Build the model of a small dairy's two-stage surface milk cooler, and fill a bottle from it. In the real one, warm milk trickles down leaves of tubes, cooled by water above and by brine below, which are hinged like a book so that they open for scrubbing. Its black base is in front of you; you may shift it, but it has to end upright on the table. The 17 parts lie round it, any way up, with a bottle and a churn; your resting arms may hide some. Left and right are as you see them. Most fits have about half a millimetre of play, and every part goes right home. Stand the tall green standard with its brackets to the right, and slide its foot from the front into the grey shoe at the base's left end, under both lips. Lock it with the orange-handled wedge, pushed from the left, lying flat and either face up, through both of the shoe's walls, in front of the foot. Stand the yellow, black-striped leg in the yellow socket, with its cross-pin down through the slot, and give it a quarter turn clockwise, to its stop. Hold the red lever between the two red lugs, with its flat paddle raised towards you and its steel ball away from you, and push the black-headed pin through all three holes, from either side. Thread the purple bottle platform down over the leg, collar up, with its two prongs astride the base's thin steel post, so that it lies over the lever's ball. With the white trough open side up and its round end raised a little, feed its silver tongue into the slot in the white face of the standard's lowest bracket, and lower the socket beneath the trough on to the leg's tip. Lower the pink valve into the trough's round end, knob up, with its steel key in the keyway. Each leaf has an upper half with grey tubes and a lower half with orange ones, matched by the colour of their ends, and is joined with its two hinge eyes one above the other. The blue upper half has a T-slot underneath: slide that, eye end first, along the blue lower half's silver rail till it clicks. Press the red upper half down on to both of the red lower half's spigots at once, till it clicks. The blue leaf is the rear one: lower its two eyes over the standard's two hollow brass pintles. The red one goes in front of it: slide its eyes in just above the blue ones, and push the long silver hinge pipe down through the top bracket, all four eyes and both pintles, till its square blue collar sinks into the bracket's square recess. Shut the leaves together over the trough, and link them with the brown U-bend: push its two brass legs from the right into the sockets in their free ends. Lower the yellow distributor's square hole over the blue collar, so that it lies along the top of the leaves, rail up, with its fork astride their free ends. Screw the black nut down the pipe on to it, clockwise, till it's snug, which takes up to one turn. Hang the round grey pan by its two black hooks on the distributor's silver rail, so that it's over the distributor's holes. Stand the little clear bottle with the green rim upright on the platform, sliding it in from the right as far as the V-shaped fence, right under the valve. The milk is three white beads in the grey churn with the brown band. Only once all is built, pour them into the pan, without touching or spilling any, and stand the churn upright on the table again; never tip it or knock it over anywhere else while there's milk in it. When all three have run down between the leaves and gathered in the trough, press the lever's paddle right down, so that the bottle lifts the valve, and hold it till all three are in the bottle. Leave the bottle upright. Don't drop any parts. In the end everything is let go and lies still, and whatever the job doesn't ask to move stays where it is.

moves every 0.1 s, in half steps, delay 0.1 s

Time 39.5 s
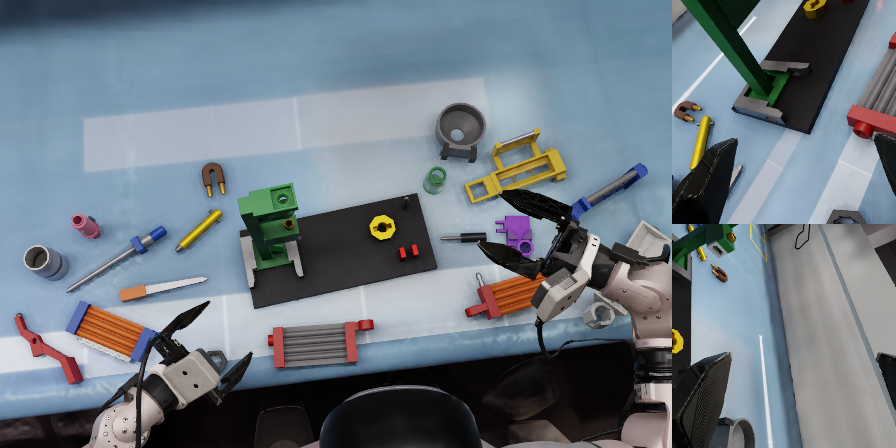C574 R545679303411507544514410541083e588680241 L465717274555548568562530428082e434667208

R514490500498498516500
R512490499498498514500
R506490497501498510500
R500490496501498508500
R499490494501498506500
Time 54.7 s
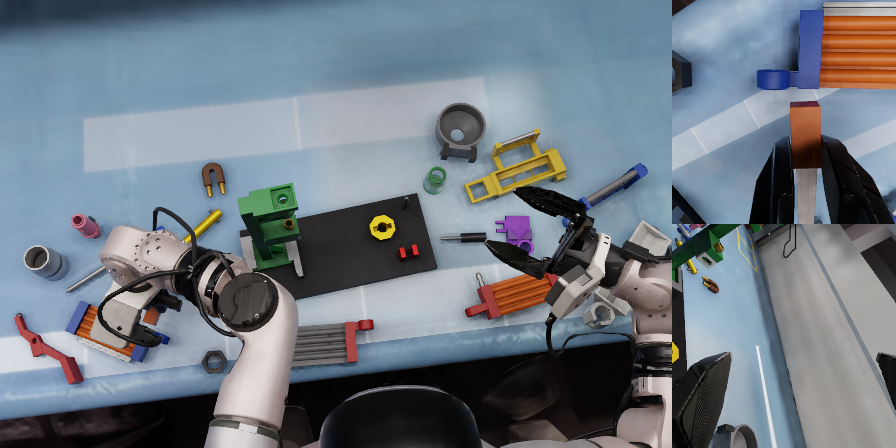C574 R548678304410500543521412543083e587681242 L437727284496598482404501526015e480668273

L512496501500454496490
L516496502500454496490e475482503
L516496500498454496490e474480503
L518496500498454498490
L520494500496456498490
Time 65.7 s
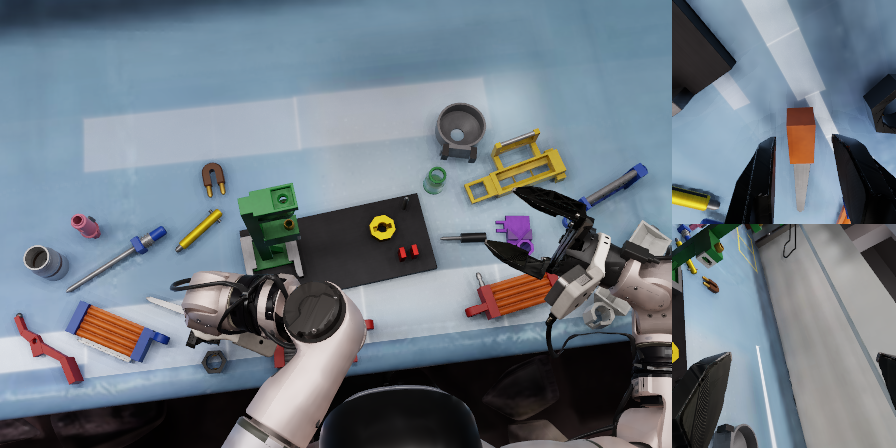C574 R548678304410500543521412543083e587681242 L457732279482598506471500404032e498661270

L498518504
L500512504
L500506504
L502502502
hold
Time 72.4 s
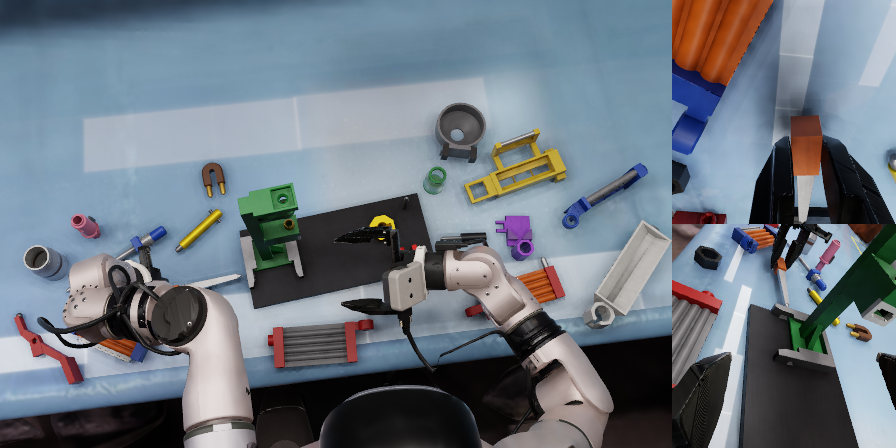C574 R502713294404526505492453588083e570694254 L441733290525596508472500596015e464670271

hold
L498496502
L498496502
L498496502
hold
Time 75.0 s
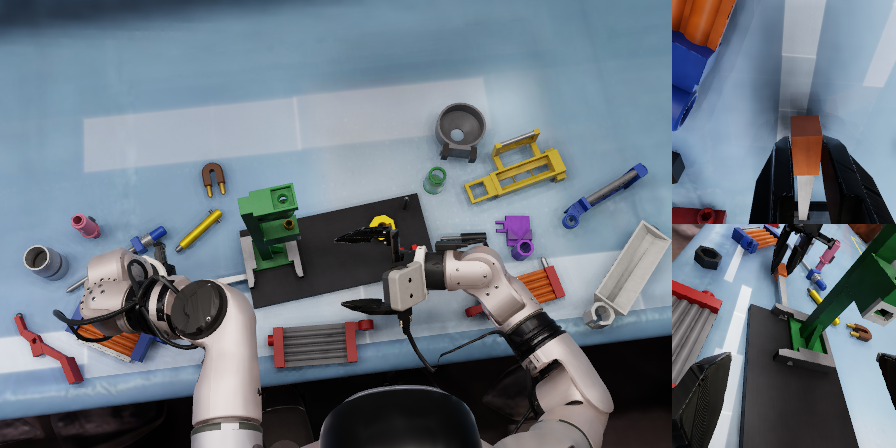C574 R502713294404527505492453588083e570694254 L445733291524597506474500597015e469670272

L506498503
hold
hold
hold
hold
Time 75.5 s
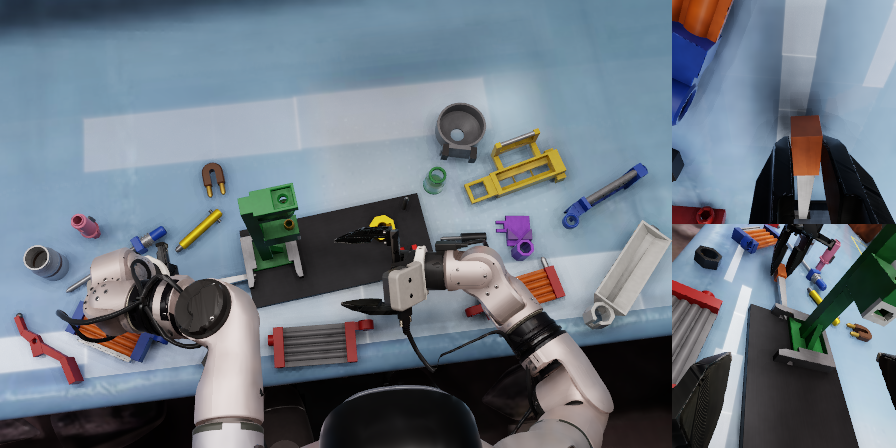C574 R502713294404527505492453588083e570694254 L446733291524597506474500597015e470669272

L511500505
L521500506
L527500507
L528500505
L527500507
L531500509
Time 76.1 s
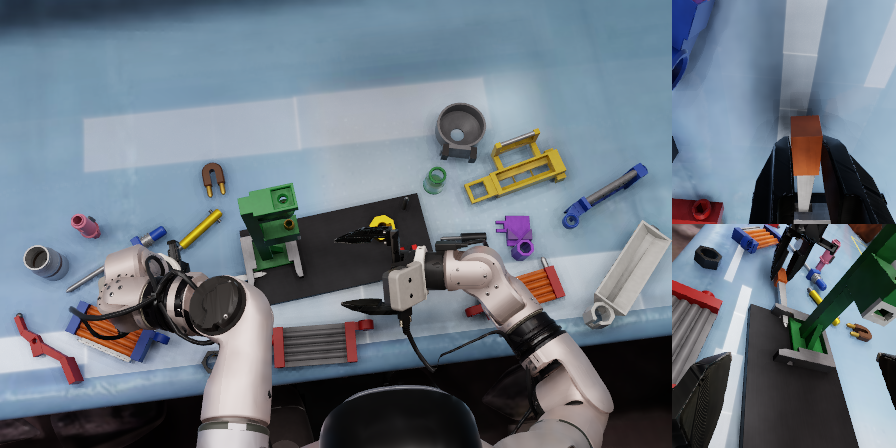C574 R502713294404527505492453588083e570694254 L449733291523597505473501596015e474669273

L539500512
L546500517502506496490
L544500519504508496490
L542498519507510495490
L533498514504506496490
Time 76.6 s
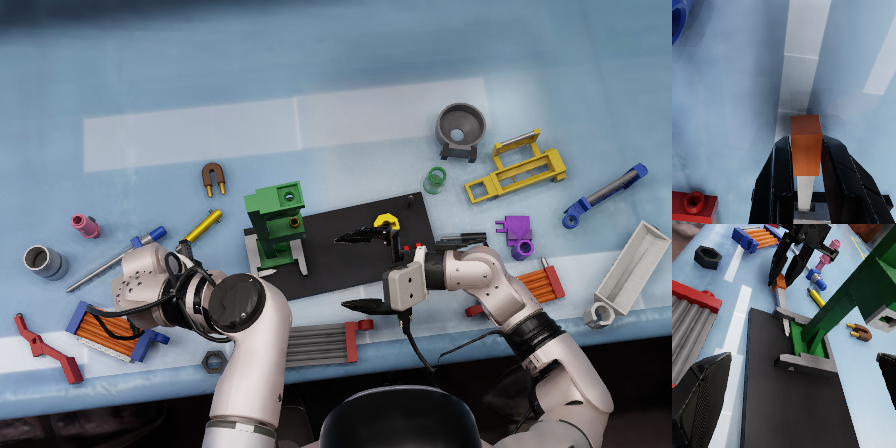C574 R502713294404527505492453588083e570694254 L455733292522598504473502596016e479668273

L519498506
L519498508
L521498510
L525498511504504496490
L527498513504504496490
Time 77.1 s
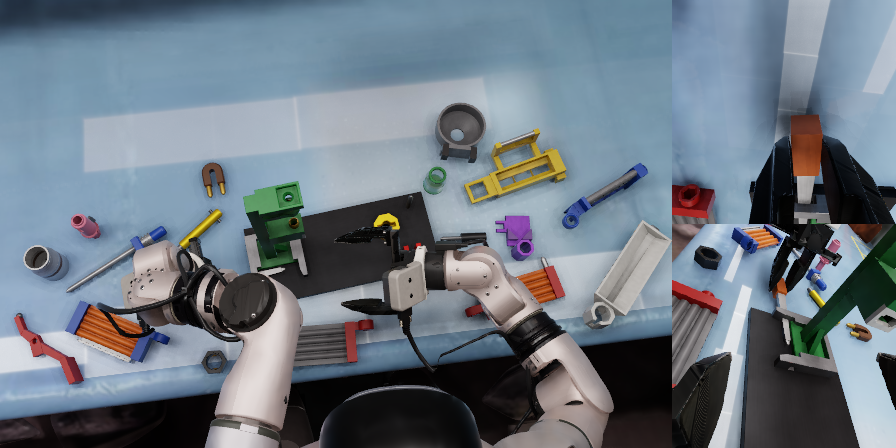C574 R502713294404527505492453588083e570694254 L456733292520598504471502596015e481668273

L531498513505506494490
L531498513505508494490
L521498510504506496490
L508498505
L508498505
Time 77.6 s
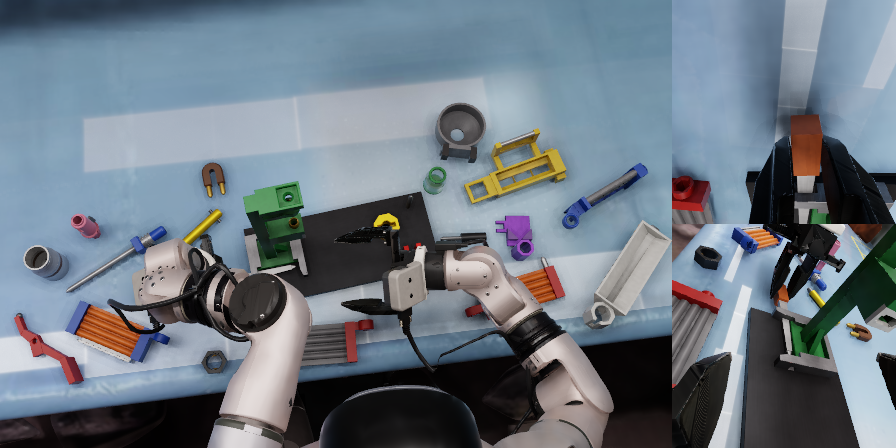C574 R502713294404527505492453588083e570694254 L460733294522597505473501596015e484667273

L506498505
L506498505
L506498505
L506498505
L504498504
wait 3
L498496502
L494494501
L492496501
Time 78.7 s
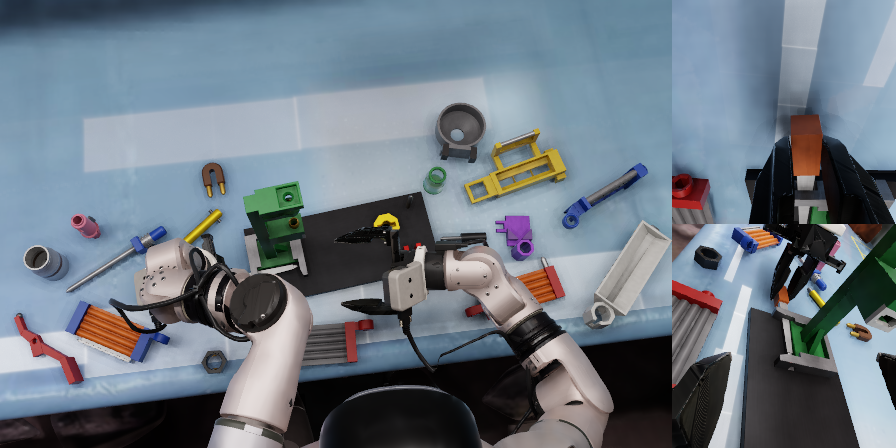C574 R502713294404527505492453588083e570694254 L461733294522597506473500596015e484667273

L490498503
L490502501
L490504499
L490500495
L491498493
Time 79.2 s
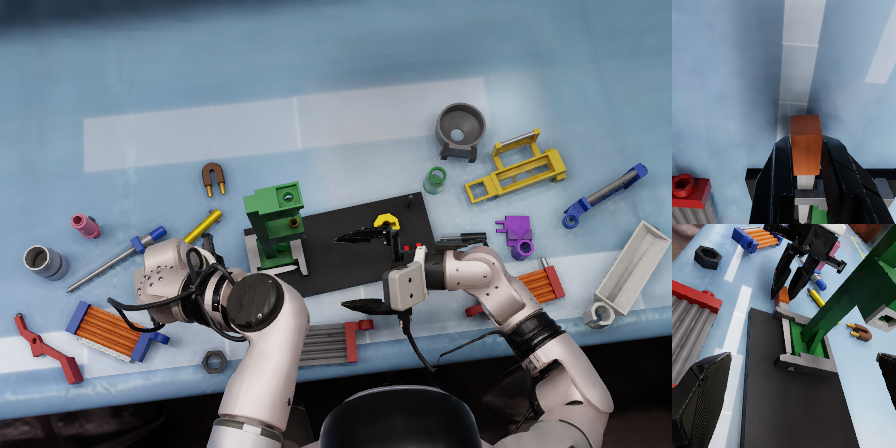C574 R502713294404527505492453588083e570694254 L461733294524597506475501597015e483668273

L490498495
L490498499
L490500499
L490500499
L490498497
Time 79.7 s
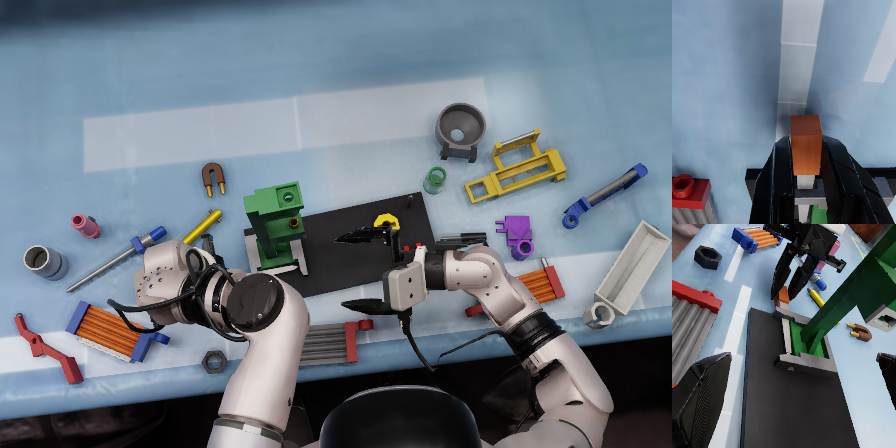C574 R502713294404527505492453588083e570694254 L461733294524597506475500597015e483668273

L490498497
L490500497
L490500499
L490500499
L490500497
L490500497
L492500499
L492500499
L492500499
L494498499
L494498499
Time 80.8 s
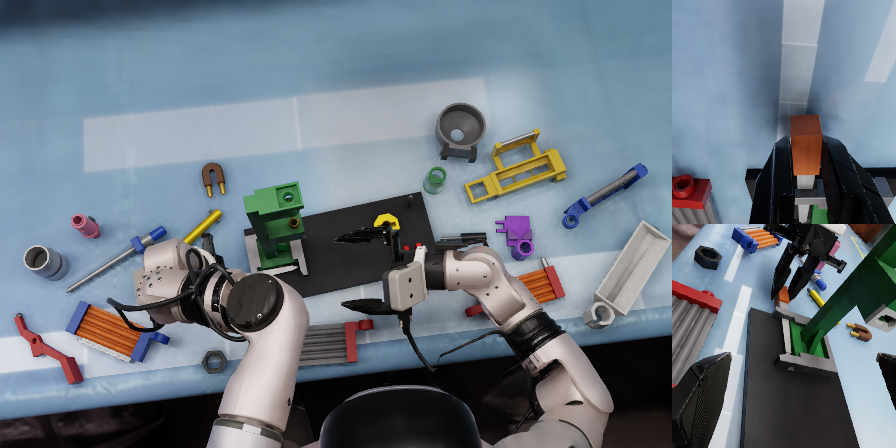C574 R502713294404527505492453588083e570694254 L461733294524597506475500597015e483668273

L494498499
L496500500
L496498500
hold
L498496500
L498492502
L496494504
L497496508
L497500508
L499504508
L502506504
L502506500
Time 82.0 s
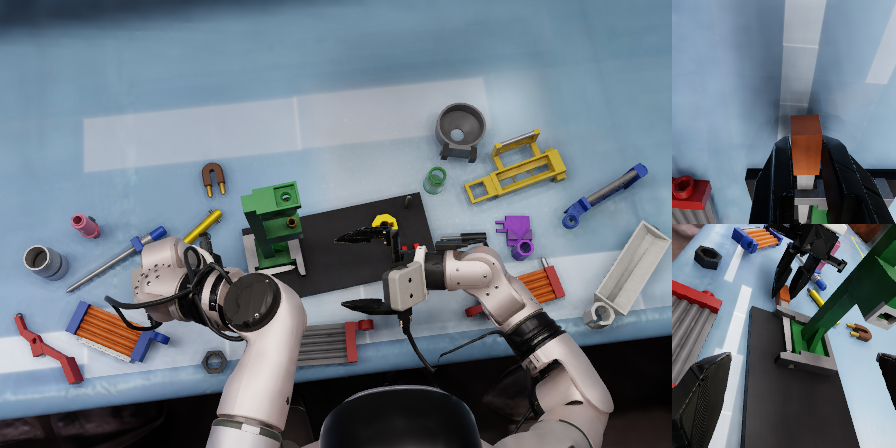C574 R502713294404527505492453588083e570694254 L460733294523597505475501597015e482668273

L502502496
L503500494
L505496494
L504494496
L504496500
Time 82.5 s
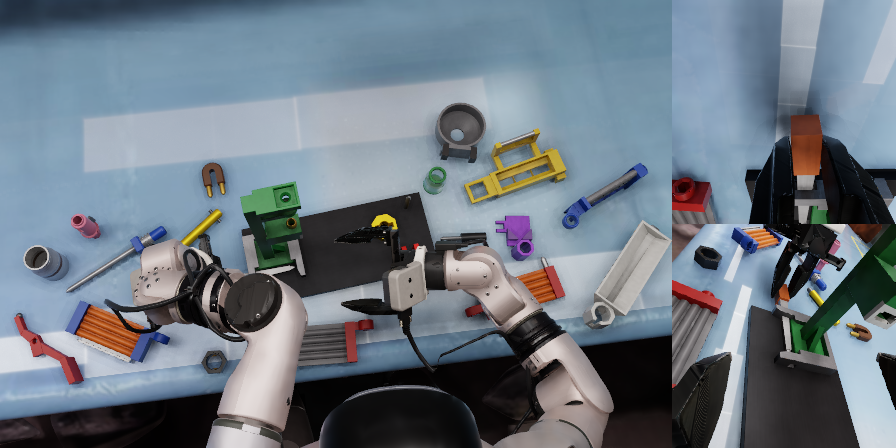C574 R502713294404527505492453588083e570694254 L460733294523597506474500597015e482668273

L503500506
L503500506
L505498507
L506498505
L506498505
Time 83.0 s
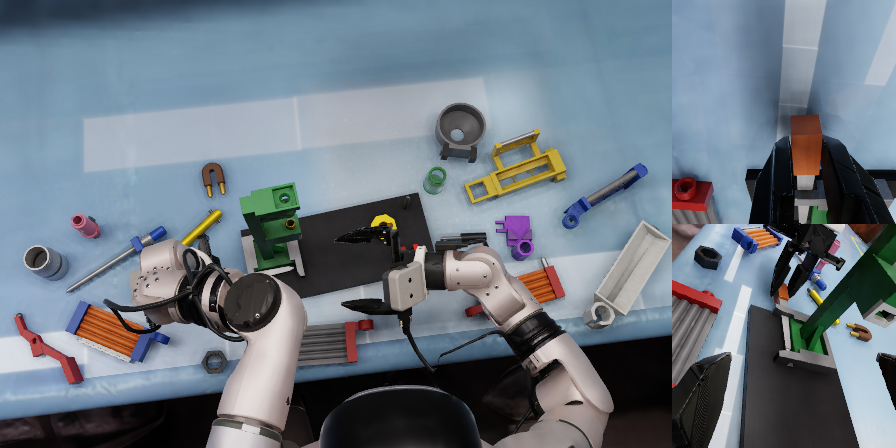C574 R502713294404527505492453588083e570694254 L459733293523597505474501597015e482668273

L506498505
L506500505
L506498505
L506498505
L506498505
L504498504
L504500504
L504498504
L504500502
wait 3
L504502502500500496490
L506502503
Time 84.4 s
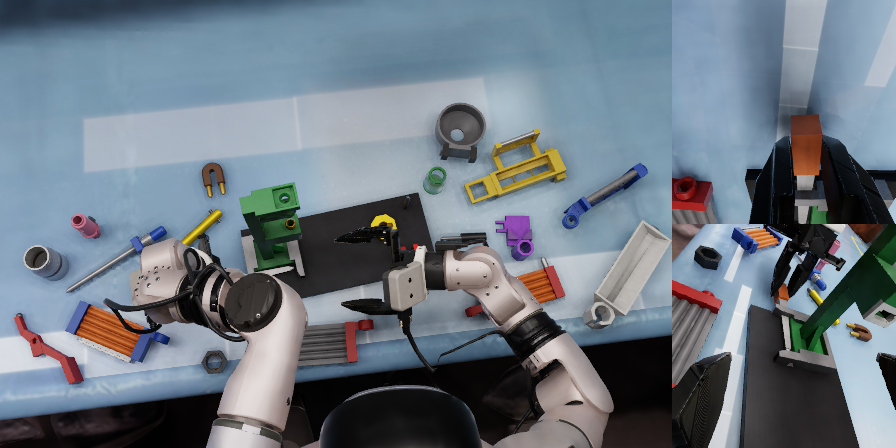C574 R502713294404527505492453588083e570694254 L459733293523597505474501596015e483668273

L508502503502502496490
L510502505504502496490
L511502507504504496490
L513500509502506498490
L515500510502506498490
L517498510502508500490
L517498510502506502490
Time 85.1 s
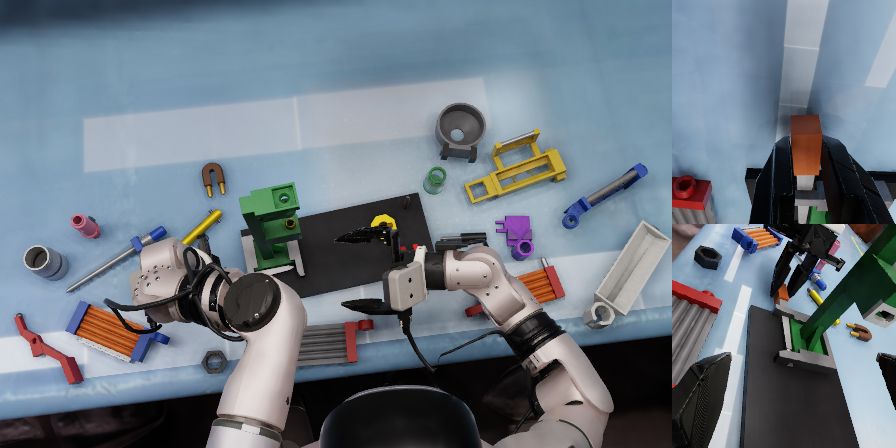C574 R502713294404527505492453588083e570694254 L459733293523597505473502596015e483667273

L517496508502506502490
L516496504502504502490
L512496499
L510498499500502500490
L510496499502502500490
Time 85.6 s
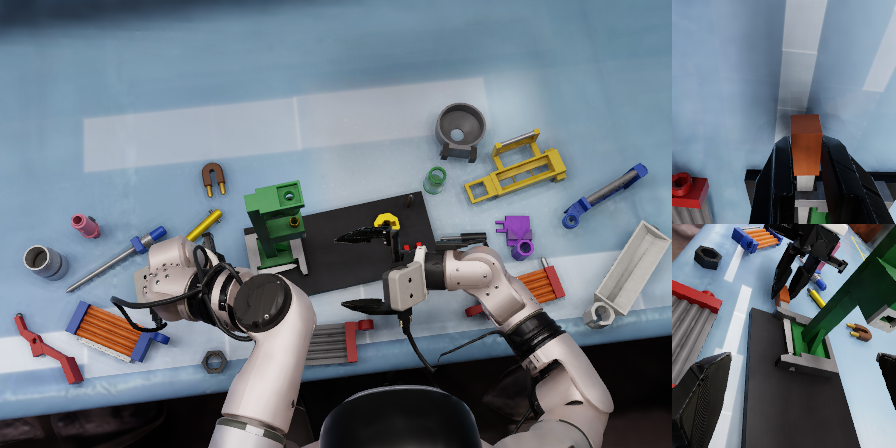C574 R502713294404527505492453588083e570694254 L461733294520598505472501596015e485667273

L510498499502500500490
L510500497502500498490
L510500499502500496490
L510502501503500494490
L510502503503502492490
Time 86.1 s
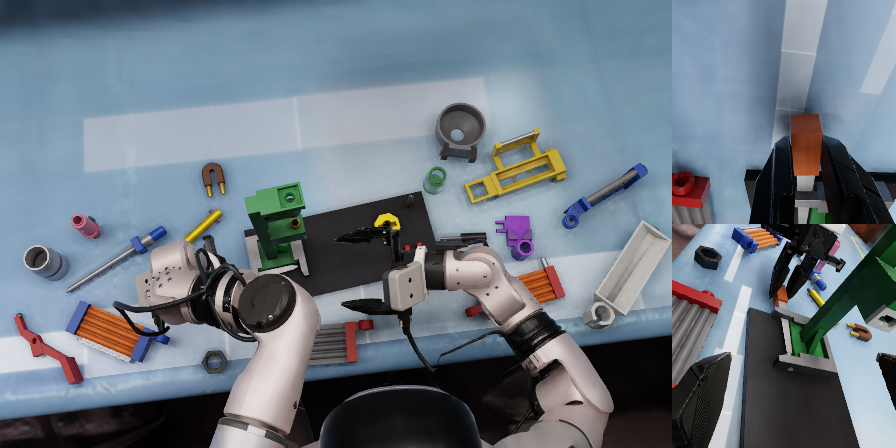C574 R502713294404527505492453588083e570694254 L461733293520598506470501595015e486667273

L508502505503504492490
L508502505503506494490
L507500507502508496490
L507500507502508498490
L507498507502508498490
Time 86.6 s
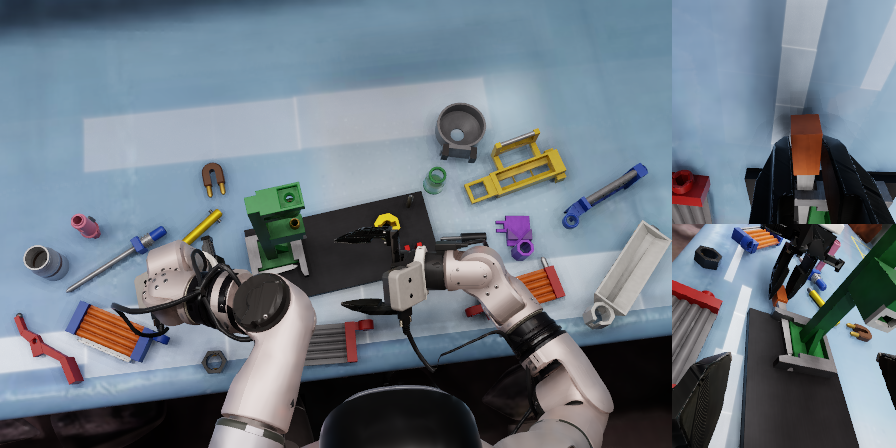C574 R502713294404527505492453588083e570694254 L461733293522597506470501595015e485667273

L507500507502508500490
L508500505502506498490
L508500503500506498490
L508500503500506498490
L508500503500506498490
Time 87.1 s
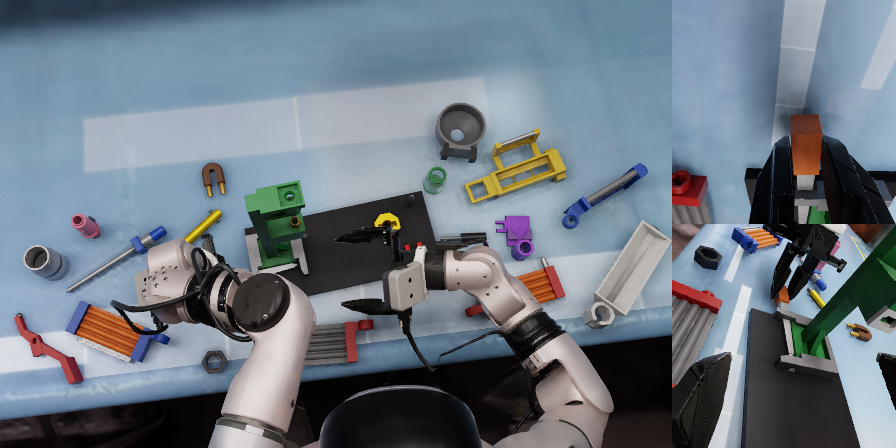C574 R502713294404527505492453588083e570694254 L461733294522597506471500596015e485667273

L508500501
L506500501
L506500499
L506500501
L506500499
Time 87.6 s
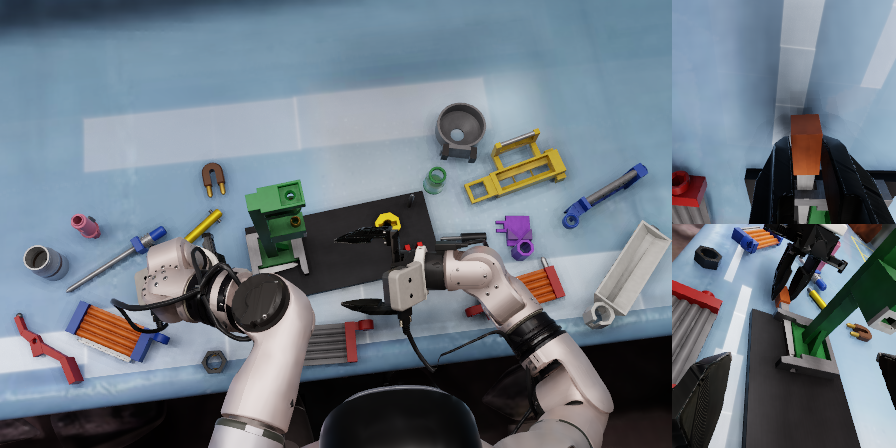C574 R502713294404527505492453588083e570694254 L461733294522597506472500596015e484667273

hold
hold
hold
hold
hold
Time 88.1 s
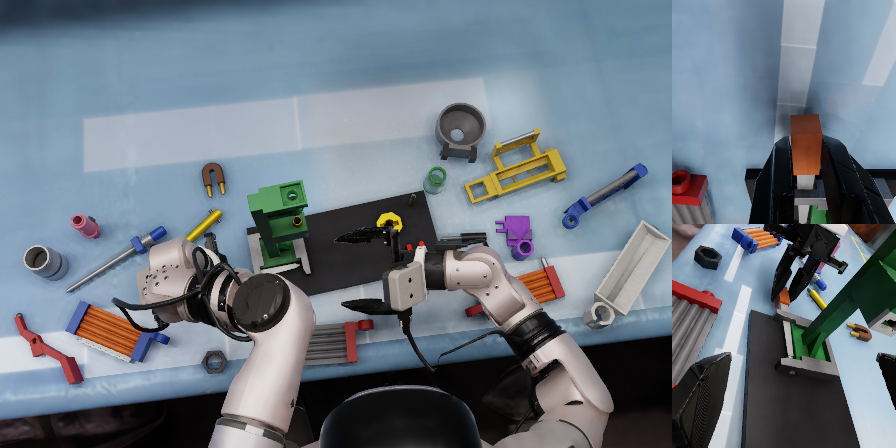C574 R502713294404527505492453588083e570694254 L462733294523597506473500596015e485667273

L496498500
L492496499
L490496499
L486498500
L482500500
L478502500
L480504498
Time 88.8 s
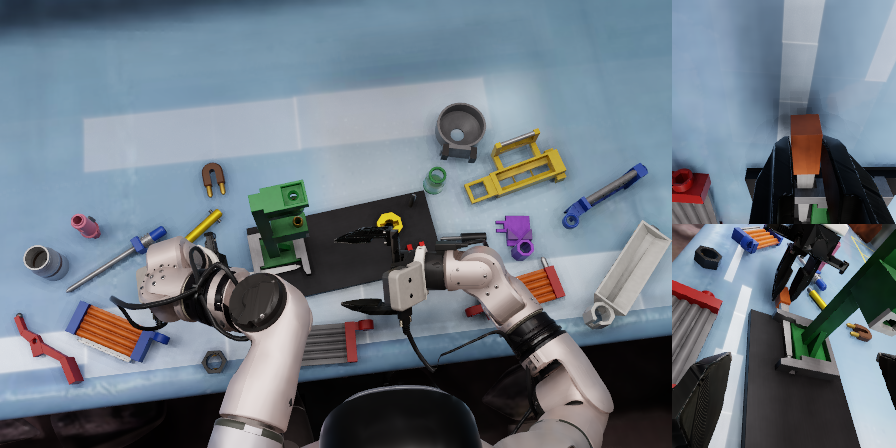C574 R502713294404527505492453588083e570694254 L462733294524597506476500597015e484667273

L481506494500494504490
L481502490500494504490
L481498488498494504490
L481500490498492504490
L481500494495492506490
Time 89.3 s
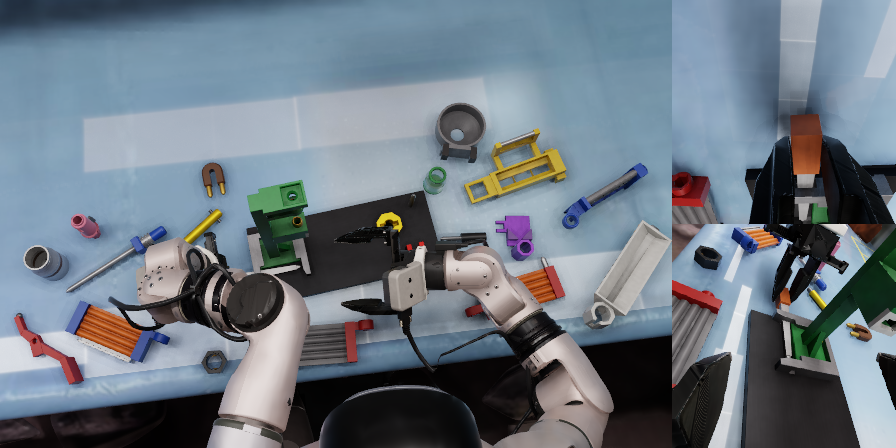C574 R502713294404527505492453588083e570694254 L462733294525597507477499597015e483668273

L480500496497492506490
L480500496497492506490
L480500496497492506490
L480500496498492504490
L481500494497492506490
L480500496497492506490
L480500496498492504490
L482500496498494504490
L486500496500494504490
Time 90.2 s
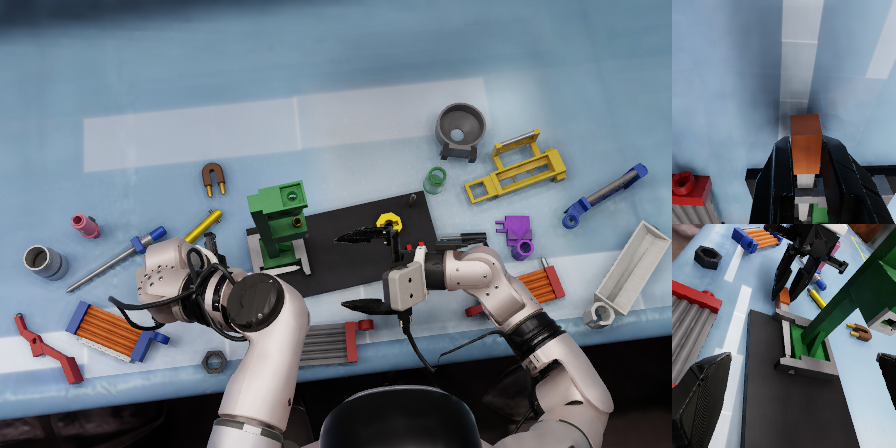C574 R502713294404527505492453588083e570694254 L462733294525597506477500597015e483667273

L486500496500494504490
L489502495
L490502497
L492502497
L494502497
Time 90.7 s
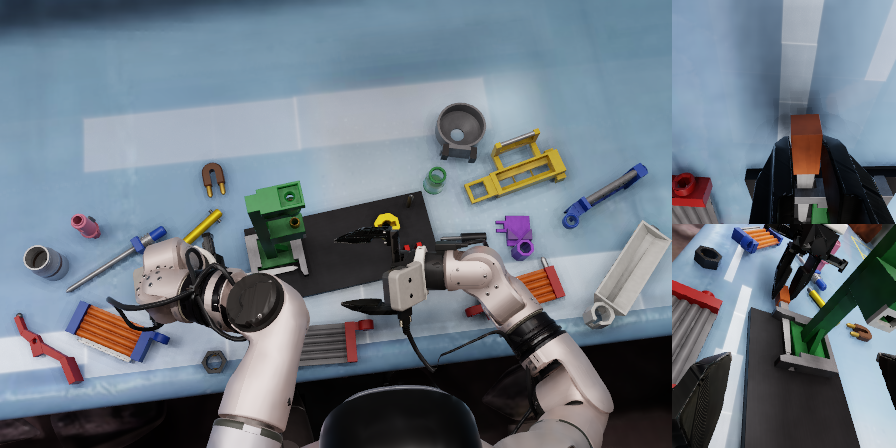C574 R502713294404527505492453588083e570694254 L461733294524597506476500597015e483667273

L496500498
hold
hold
hold
hold
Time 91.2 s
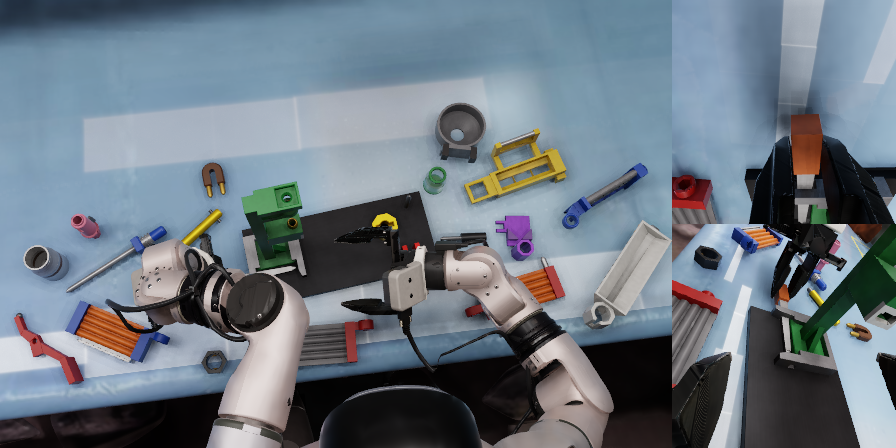C574 R502713294404527505492453588083e570694254 L460733294523597506474500597015e483667273

L500496502
L500494504
L499496506
L501496510
L503500510
L505504509
L506506503
L508506499
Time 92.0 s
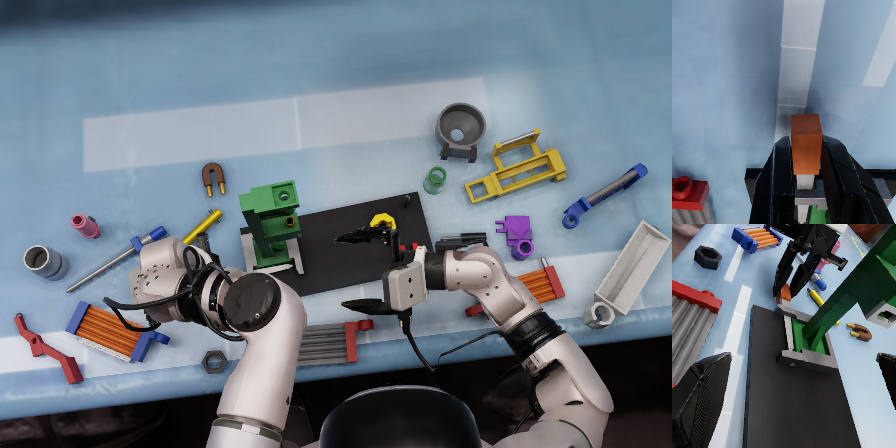C574 R502713294404527505492453588083e570694254 L459733294522597506473500596015e482667273

L508502497
L509500495
L509496495
L509494495
L510496501
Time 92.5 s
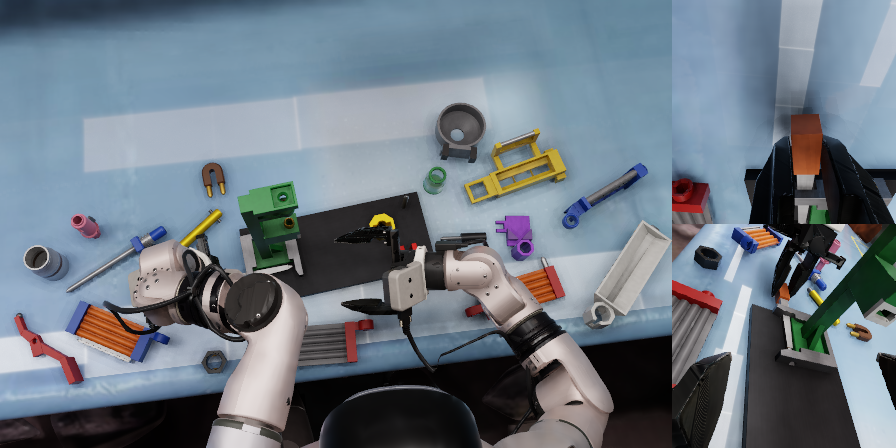C574 R502713294404527505492453588083e570694254 L459733293522597507473499596015e483668273

L509500507500506498490
L511500509500506498490
L511500509500506496490
L511500507500506496490
L513500505500506496490
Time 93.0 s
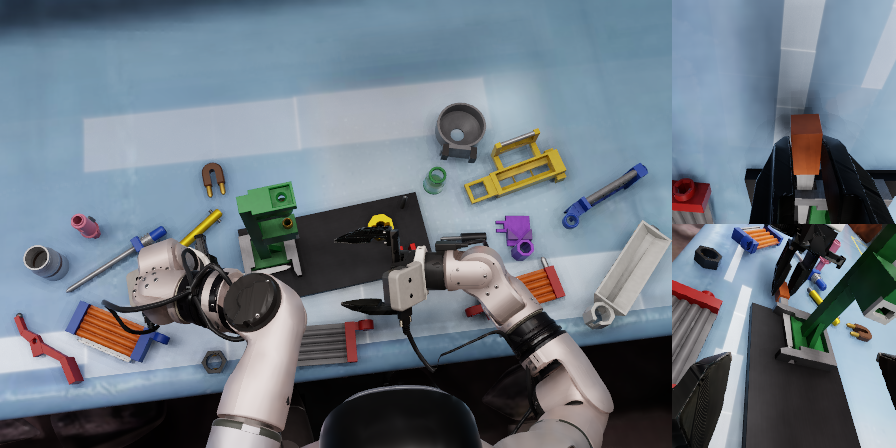C574 R502713294404527505492453588083e570694254 L458733294522597506472500596015e482667273

L514500502500506496490
L514500502500506496490
L514500502500504496490
L512500501
L510500503
L510500503
L510500503
L508500503
L508500503
L508500505
L506500503
L506500503
L506498505
L506498503
L506500503
L504500502
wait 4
